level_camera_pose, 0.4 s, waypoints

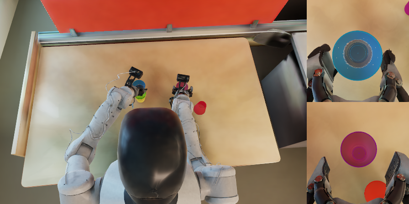R 179 1214 561, 12 64 76, 99 1 -16, 102. L -82 1138 533, 31 75 59, 89 -1 -46, 80. Camera 1323, 0 93 36, 100 0 0
R545804390512564576599501484102 L480784383531575559589499454080

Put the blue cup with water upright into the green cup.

R545809393512564576599501484102 L480797383531575559589499454070
